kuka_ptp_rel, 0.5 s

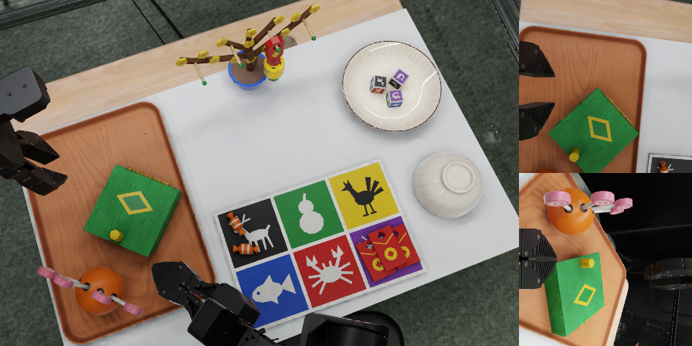R joints 0 -23 72 -110 -12 22 -18, 213 193 59, 48 74 -47, 84 -55 0, 0. L joints -69 84 -82 -121 31 55 -48, 364 353 137, 7 -16 -98, -91 -42 0, 32. Camera 150 39 877, 26 0 -96, -1 -100 0

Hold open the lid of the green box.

R: PTP_REL {A1 -0.57, A2 1.93, A3 0.01, A4 5.48, A5 0.36, A6 -3.40, A7 0.99}
L: GRIP(31.4)
